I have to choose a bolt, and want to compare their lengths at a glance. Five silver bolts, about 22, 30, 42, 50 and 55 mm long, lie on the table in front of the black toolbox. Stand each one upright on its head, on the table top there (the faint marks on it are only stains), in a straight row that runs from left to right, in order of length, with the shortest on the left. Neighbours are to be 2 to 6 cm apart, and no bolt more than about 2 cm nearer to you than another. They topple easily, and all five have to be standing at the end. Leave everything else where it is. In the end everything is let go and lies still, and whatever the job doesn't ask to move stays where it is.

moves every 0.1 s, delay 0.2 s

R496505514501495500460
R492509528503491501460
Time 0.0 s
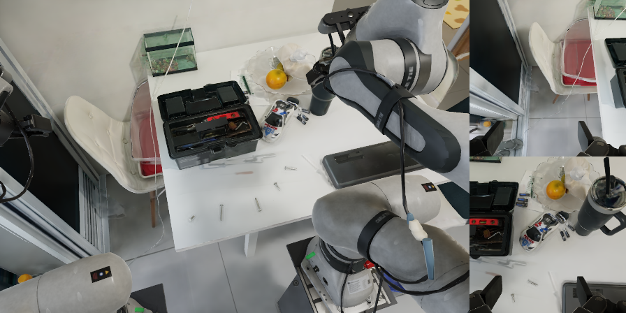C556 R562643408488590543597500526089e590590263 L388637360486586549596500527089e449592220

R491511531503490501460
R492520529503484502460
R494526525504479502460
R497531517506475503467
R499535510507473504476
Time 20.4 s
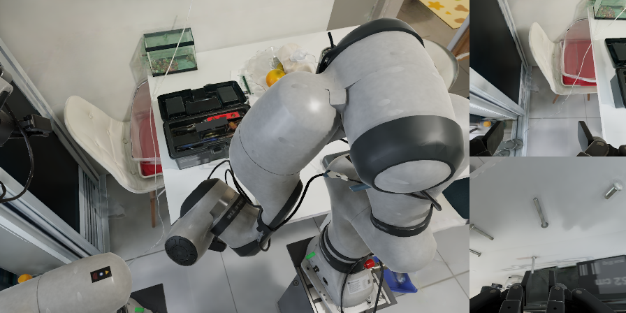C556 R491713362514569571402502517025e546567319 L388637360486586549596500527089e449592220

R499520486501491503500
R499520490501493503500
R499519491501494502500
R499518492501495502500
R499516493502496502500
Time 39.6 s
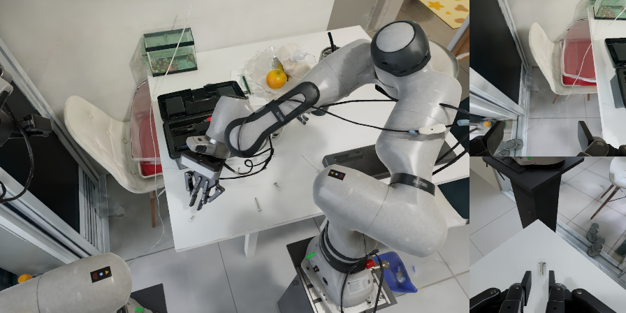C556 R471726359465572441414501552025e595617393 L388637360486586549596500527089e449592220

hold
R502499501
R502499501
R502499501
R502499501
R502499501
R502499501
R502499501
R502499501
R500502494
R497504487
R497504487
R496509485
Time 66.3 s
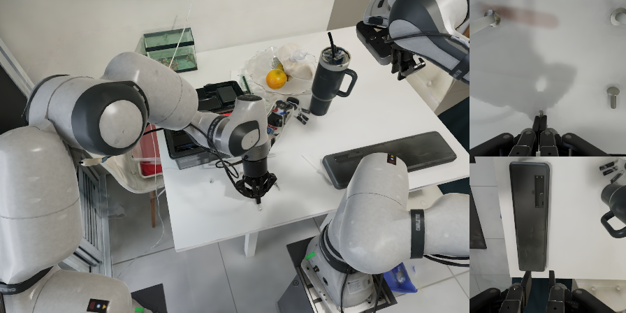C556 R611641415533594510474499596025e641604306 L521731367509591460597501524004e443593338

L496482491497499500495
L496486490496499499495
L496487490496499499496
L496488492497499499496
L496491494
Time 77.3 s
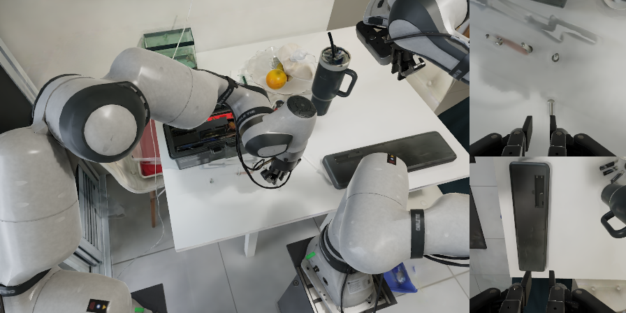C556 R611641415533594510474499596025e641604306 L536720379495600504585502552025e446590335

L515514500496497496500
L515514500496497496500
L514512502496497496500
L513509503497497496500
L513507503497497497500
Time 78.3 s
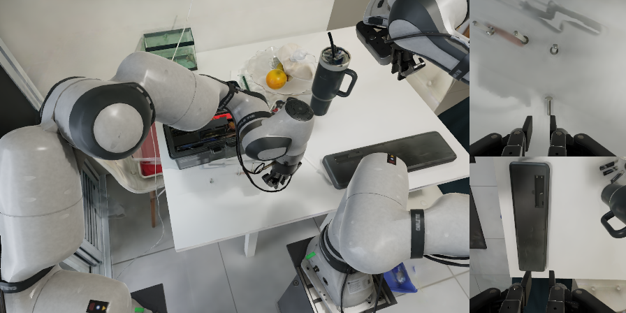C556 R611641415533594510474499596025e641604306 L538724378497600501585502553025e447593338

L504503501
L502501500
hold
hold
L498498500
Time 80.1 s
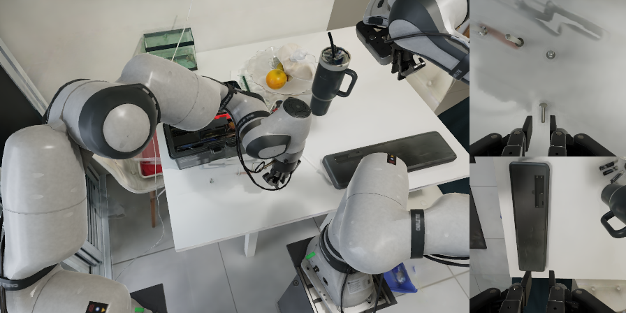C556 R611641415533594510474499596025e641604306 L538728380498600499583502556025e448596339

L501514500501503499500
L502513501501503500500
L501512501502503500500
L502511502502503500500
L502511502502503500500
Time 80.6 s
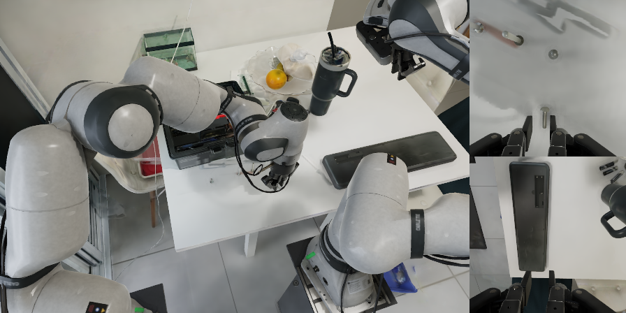C556 R611641415533594510474499596025e641604306 L537731380498600498583502556025e449598340

L502509502
L502508503
L502506503
L502506503
L502506503
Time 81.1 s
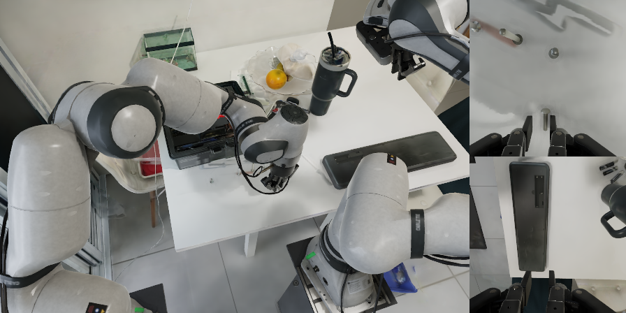C556 R611641415533594510474499596025e641604306 L537732379498600498583503555025e449598341

L502505503
L502505502
L502504502
L502502502
L502500502
hold
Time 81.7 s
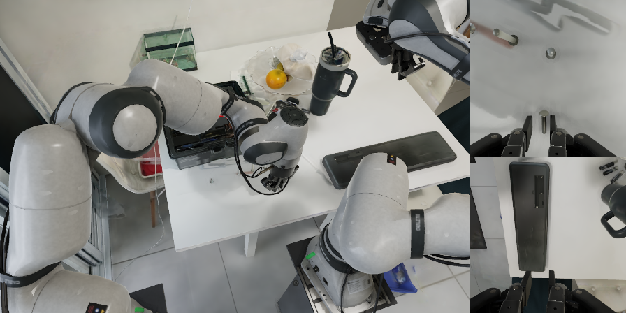C556 R611641415533594510474499596025e641604306 L537734380498600500585502553025e449599341

hold
hold
hold
hold
L500499499499499500475
L500498499499499500475
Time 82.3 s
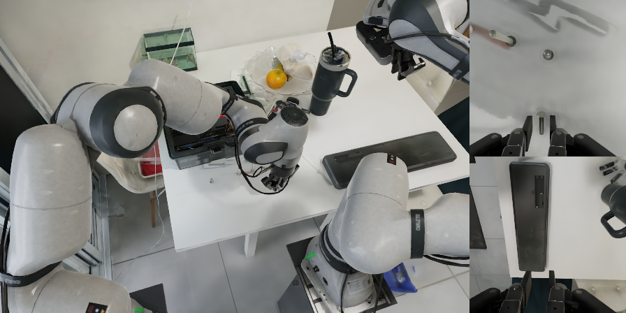C556 R611641415533594510474499596025e641604306 L538734381499600500584501553025e449599341

L499499499499500500478
L499499498499500500489
L499483498499500500495
L499468498499500500495
L498468498
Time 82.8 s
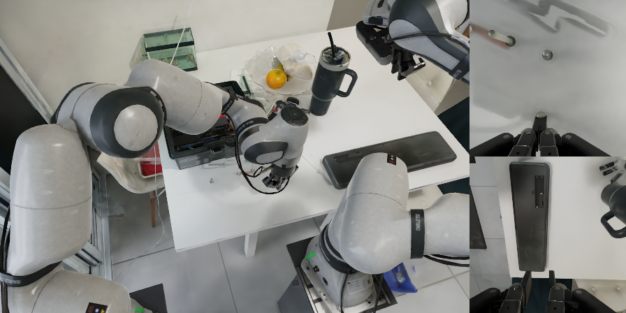C556 R611641415533594510474499596025e641604306 L539733381499600500584501554004e449599341

L494473498
L491482497
L491489495
L491492493
L492493494
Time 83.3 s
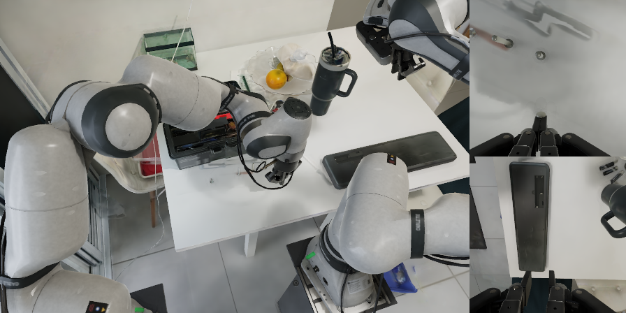C556 R611641415533594510474499596025e641604306 L540727381500600500584500555004e448597340

L493494496
L495495498
L497497499
hold
hold
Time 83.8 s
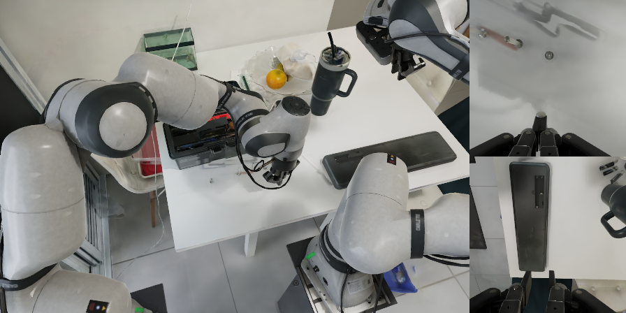C556 R611641415533594510474499596025e641604306 L538725380499600499584502554004e447595339

L502501500
L502502500
L502501501
L502501501
L502501501
L502501501
L502501501
L502501501
L501501500500508500496
L499500499500516500496
L497500497500522500496
L493500496500525500496
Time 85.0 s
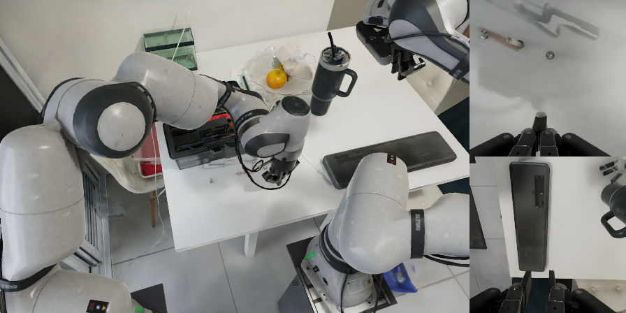C556 R611641415533594510474499596025e641604306 L537725380499600499587502549004e446595339

L489501495501526500496
L486502495501527500496
L485502494501528500496
L484501493502528500496
L484500492502528500496e488492497
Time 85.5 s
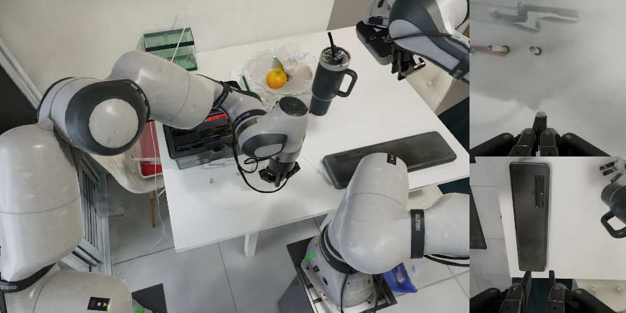C556 R611641415533594510474499596025e641604306 L535725378499600498599501516004e443594339

L483500492502528500496
L483499492502528500496
L483498493503528499496
L482498493503528499496
L481498492504528499496
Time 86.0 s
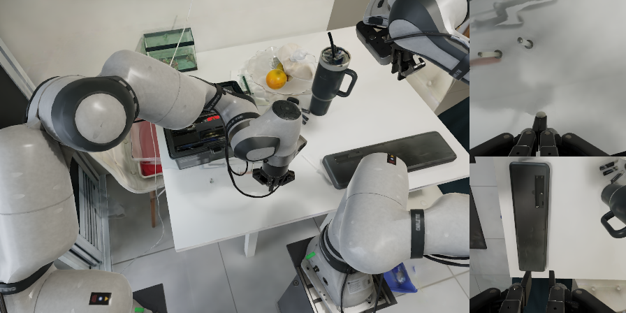C556 R611641415533594510474499596025e641604306 L530725374498600497599501485004e439593339

L481498492504528499496
L482498492503529499496
L482498491503529498496
L482498492503528498496e488487490
L482498492503528498496e488487489
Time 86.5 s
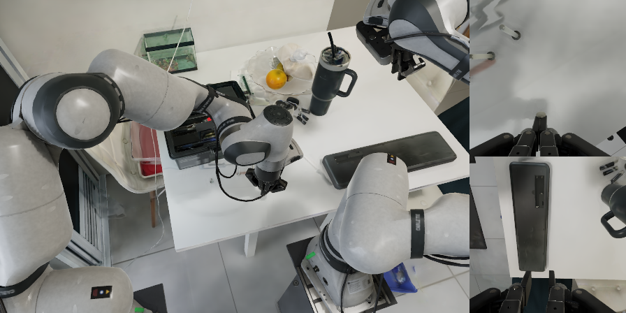C556 R611641415533594510474499596025e641604306 L523726370498600497586500450004e434591338

L481498492504528499496
L481498491504528499496
L482498491504528499496
L482498491503528498496
L482499492503528498496
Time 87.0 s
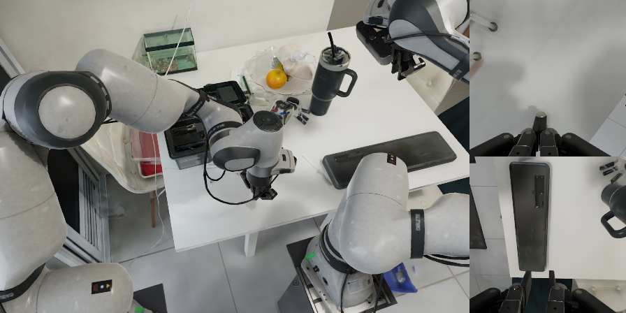C556 R611641415533594510474499596025e641604306 L518726367498600498567500426004e430589337

L482499492503528498496
L482500492503529498496
L483500492503529498496
L484500492503528498496e490490490
L485501493503528498496e492491490
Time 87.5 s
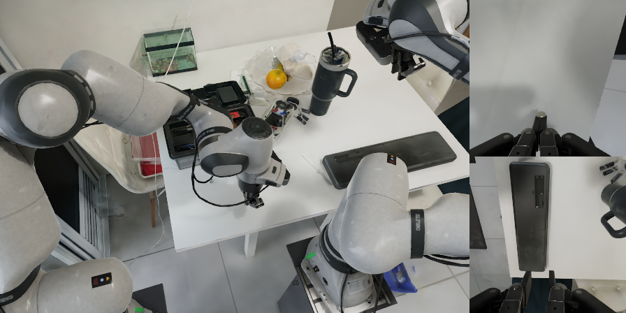C556 R611641415533594510474499596025e641604306 L511727363498600498538499407004e425587336

L485501493504528498496
L486503494504525498496
L487505494504521498496
L489506496503517498496
L493504498503513498496
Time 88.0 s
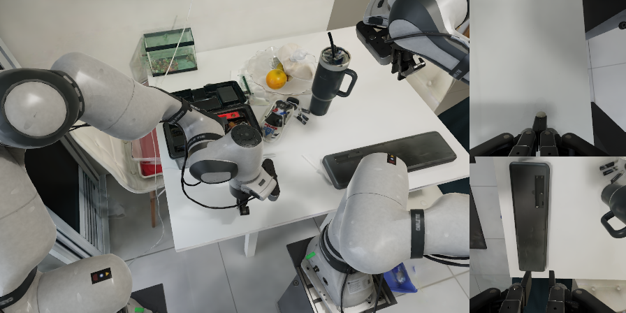C556 R611641415533594510474499596025e641604306 L506729359499600498507498400004e421586335

L497505500503508498496
L500506502503505498496
L501507503503503498496
L502508504502502498496
L504508503
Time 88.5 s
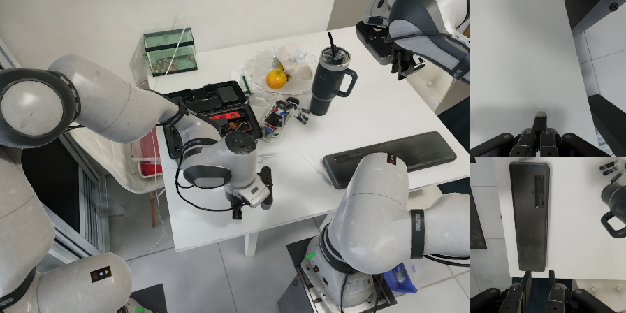C556 R611641415533594510474499596025e641604306 L503731358499600499497499400004e420586335

L505508502
L507508502
L507506502
L507505503
L508504503
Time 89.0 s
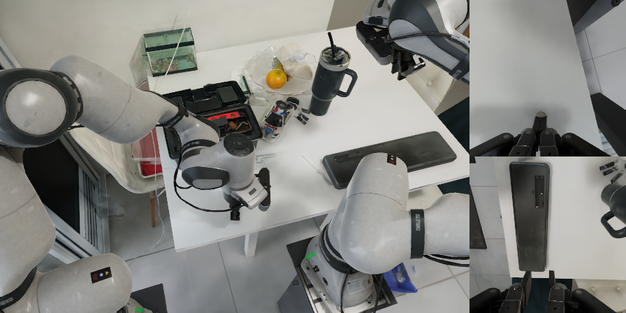C556 R611641415533594510474499596025e641604306 L502733358498600499497499400004e421587335

L508503504
L508503503
L507503503
L505502502
L503501502
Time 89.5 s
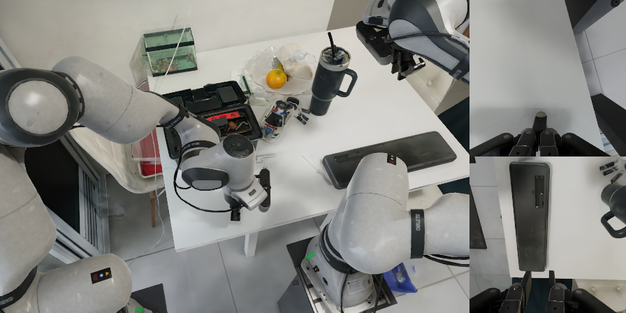C556 R611641415533594510474499596025e641604306 L503733358500600500495500400004e421587336

L502500501
hold
hold
hold
hold
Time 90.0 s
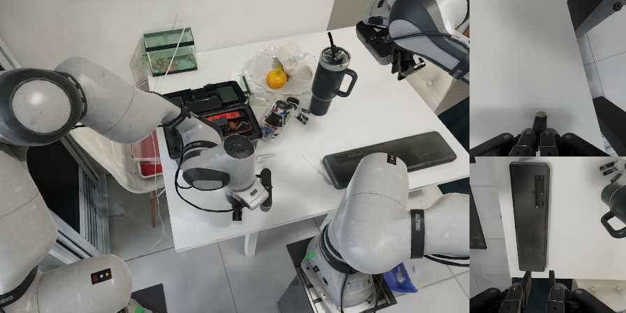C556 R611641415533594510474499596025e641604306 L504734359501600501496501400004e421588336

L499500500500500501521
L499500500500500501521
L499500500500500501519
L498500500500500501509
L498500501
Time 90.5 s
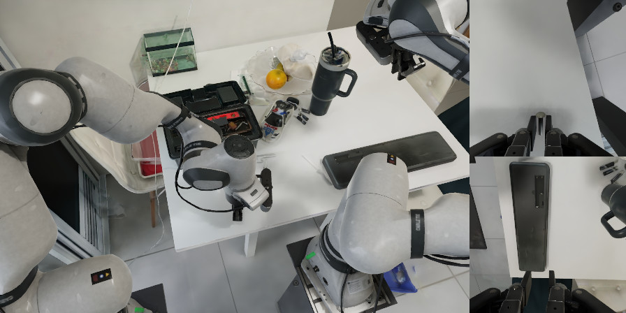C556 R611641415533594510474499596025e641604306 L504734358501600501496501400025e421588336

hold
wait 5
L499491500
L499483500
L498478499500500492500
L496476499500500485500
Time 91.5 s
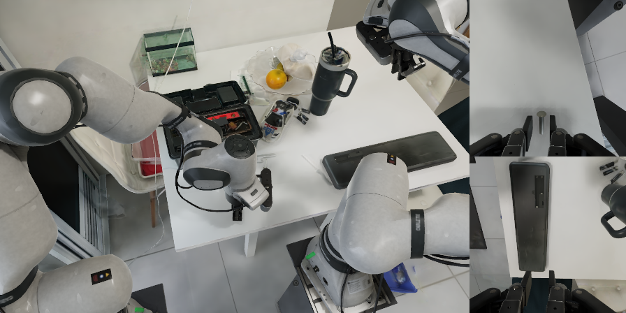C556 R611641415533594510474499596025e641604306 L505733359500600501497501400024e419587335

L491480498499501478500
L487485496499501475500
L487488494499502473500
L490489493500502472500
L494490492499502471500
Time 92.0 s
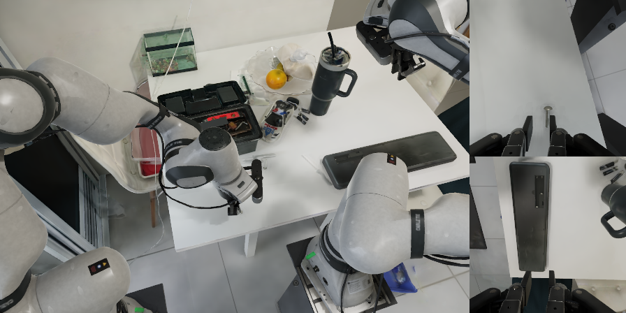C556 R611641415533594510474499596025e641604306 L502727361524597501499501400024e408587333

L497492492499502470500
L500492492499502469500e439541505
L502491493499502468500
L503491494499502467500
L505490495499502466500
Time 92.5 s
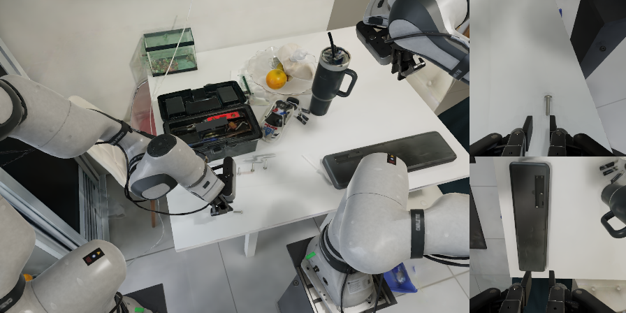C556 R611641415533594510474499596025e641604306 L498727361549587499498500400024e391595332

L508488496500501472500e426574486
L512486497501500479500e449554488
L513486498501500486500
L513486500502501492500
L509488502503501496500e498502499
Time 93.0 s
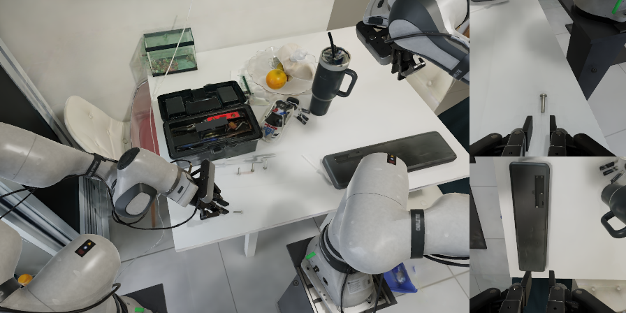C556 R611641415533594510474499596025e641604306 L497728359569572496497498400024e371614330

L504489504503501497500e500497498
L502491505503500498500
L500494503
L498497501e500496498
L497499499e500496498
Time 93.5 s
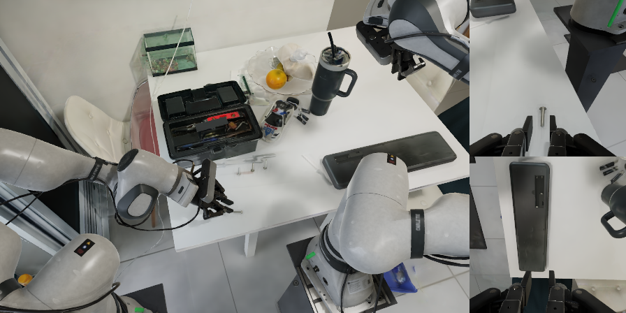C556 R611641415533594510474499596025e641604306 L500725359572569497496500400024e369617330

L497500498
L497500498
L497500498
L498500498
hold
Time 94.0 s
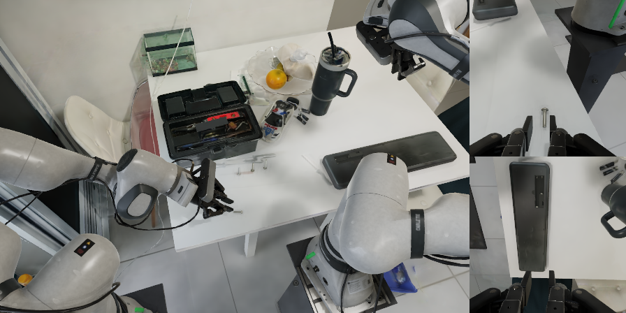C556 R611641415533594510474499596025e641604306 L499725359572569498496501400024e369616330

hold
hold
hold
hold
L508503501
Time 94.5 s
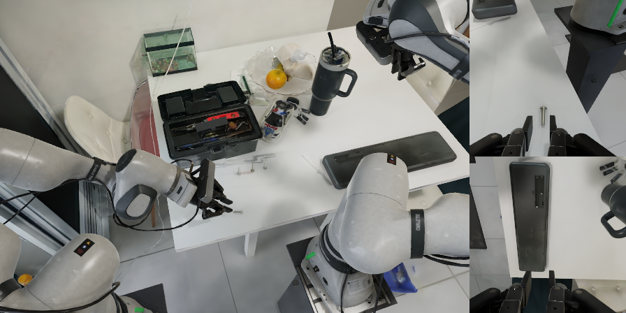C556 R611641415533594510474499596025e641604306 L499724359572569498496500400024e370616330

L515505501
L515506500
L515512501500500501500e539487529
L512515503e542486529
L509517504
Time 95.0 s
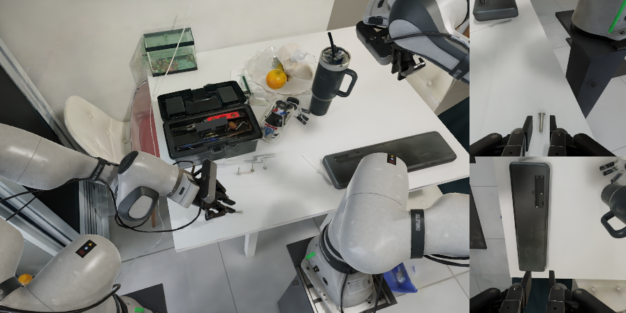C556 R611641415533594510474499596025e641604306 L502725358574568498498499400024e374615333

L506517504502501503500
L503516504503502503500e529495518
L501515503503502502500
L500513503502502502500
L500512502
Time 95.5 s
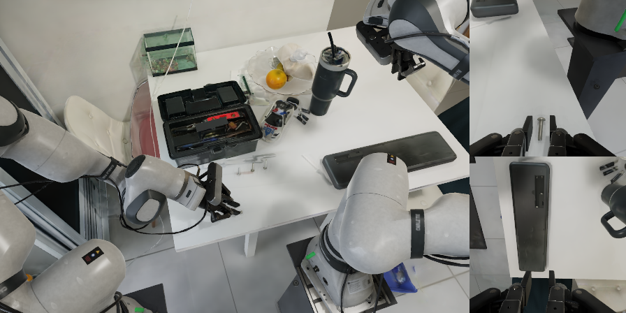C556 R611641415533594510474499596025e641604306 L505729359573568499499499400024e384611340

L501510501
L501509500
L502509499
L503508499
L503508499
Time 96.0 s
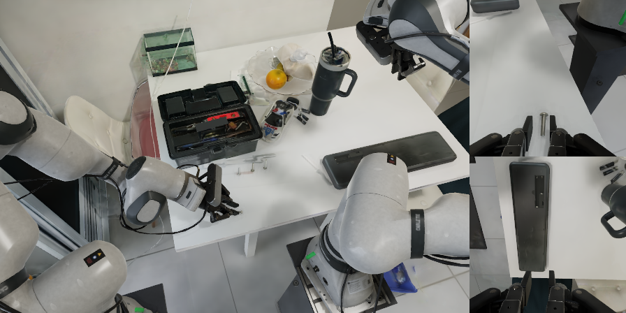C556 R611641415533594510474499596025e641604306 L504731359573569499500499400024e386611341

L503508499
L503508499
L503507499
L503507499
L503506499
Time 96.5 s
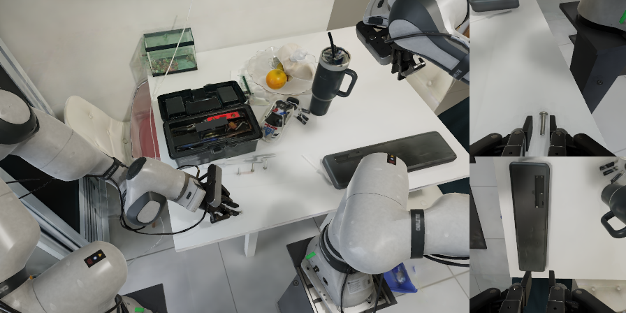C556 R611641415533594510474499596025e641604306 L504731359572569499500499400024e387611342

L503506499
L503505499
L502503500
L501502500
L500502499
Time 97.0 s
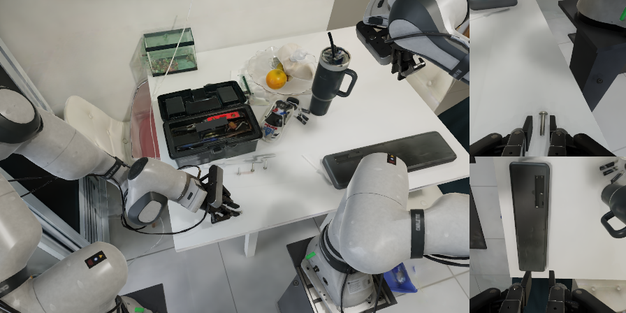C556 R611641415533594510474499596025e641604306 L505732359572569499498500400024e388612343

L499502499
L500502499
L500502499
L500502499
L500502499
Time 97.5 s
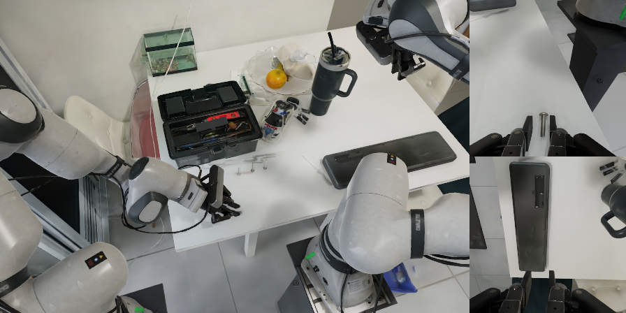C556 R611641415533594510474499596025e641604306 L505732359572569499498501400024e389612343

L500502499
L500502499
L500502499
L500502499499500500475
L500502499499500500475
L500502499499500500479
L499502498499500500489
L499502497
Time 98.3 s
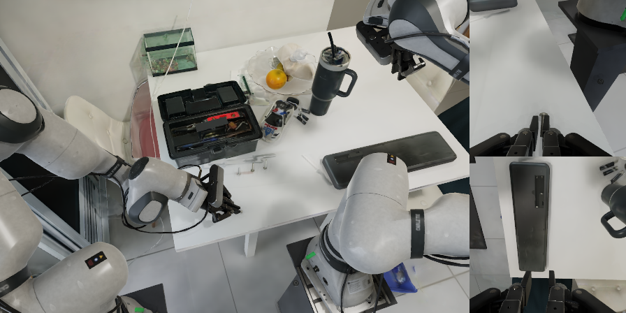C556 R611641415533594510474499596025e641604306 L505732360572569499498500400004e388612343

L499502497
L499502497
L499502497
L499502497
L499502497
L499502497
L499486497
L499469497
L498469497
L497473498
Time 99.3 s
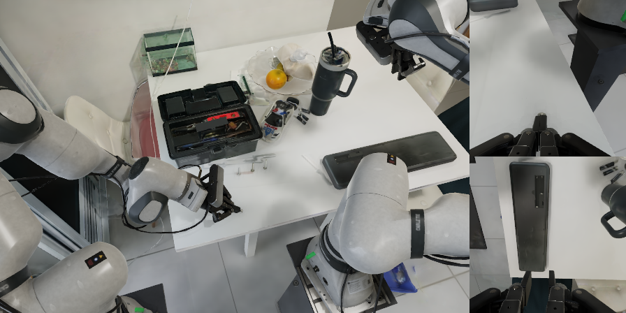C556 R611641415533594510474499596025e641604306 L505730360572570498498499400004e386612342

L496483497
L499489495
L502490495
L503490496
L501491498
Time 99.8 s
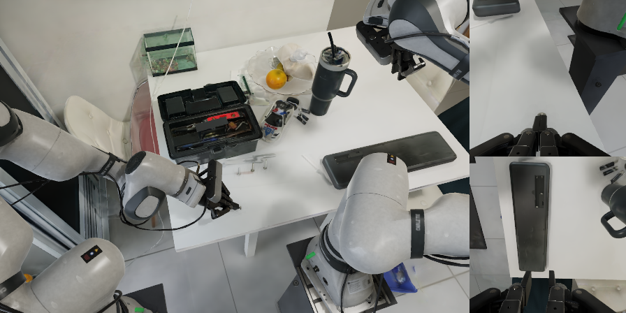C556 R611641415533594510474499596025e641604306 L504727360572569498499499400004e381612338

L499494499
L497497500
L496500500
L497501500
L498501501
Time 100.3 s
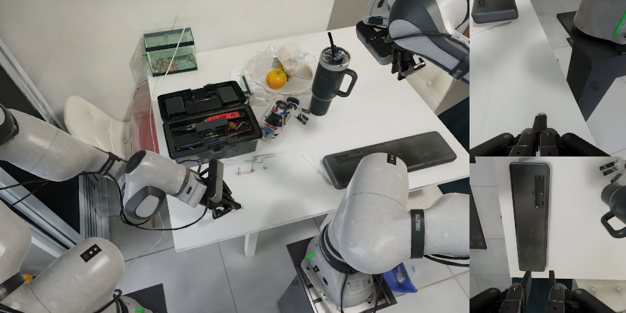C556 R611641415533594510474499596025e641604306 L505724359573568498498499400004e380611337

hold
hold
hold
hold
L500495501501505507496
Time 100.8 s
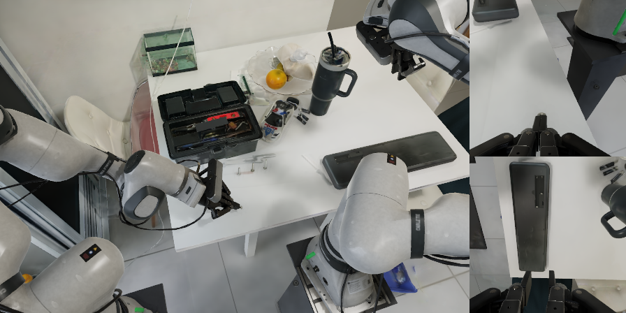C556 R611641415533594510474499596025e641604306 L504725359572569499498500400004e380610336

L500490502501509514496
L499485507502512519496
L496483512503513522496
L494486516505513523496
L494488517505514522496
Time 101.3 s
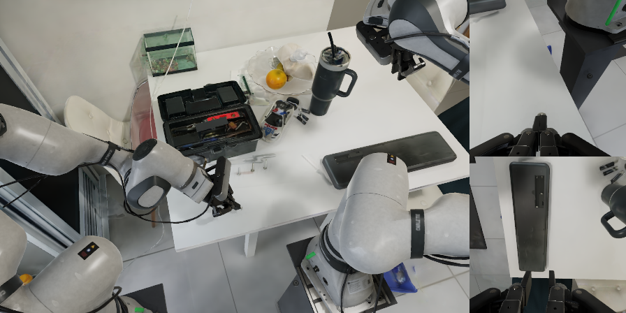C556 R611641415533594510474499596025e641604306 L504722358559580492488499401004e380606333

L494490519506514522496
L496491521507515522496
L498492522508515521496
L500492523508515521496
L500492524509515521496
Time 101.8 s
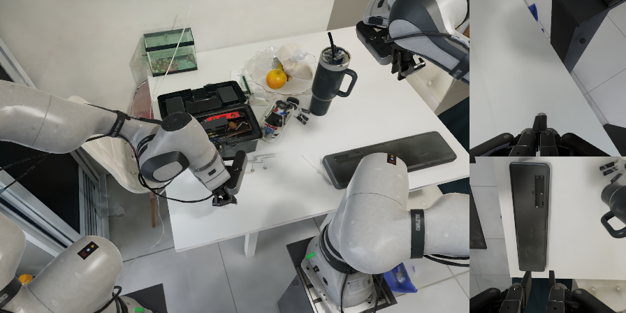C556 R611641415533594510474499596025e641604306 L501719363528596491469500405004e390595332

L500492525509515521496
L500492526510515520496
L500492526511515520496e553477498
L499494527512516519496e552479496
L498496528512516520496
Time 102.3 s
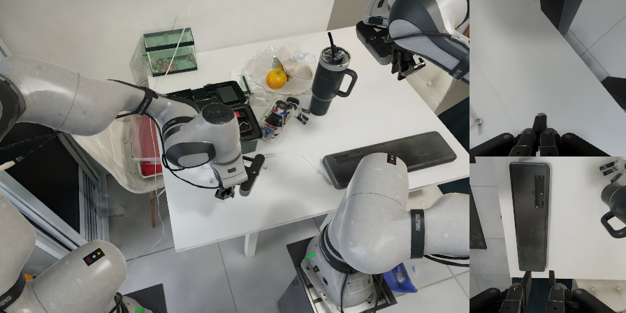C556 R611641415533594510474499596025e641604306 L499717368500600500452500412004e406587332

L497498529514516520496
L497498530514517519496
L498500529515517518496
L498501528515516518496
L498503527516515517496
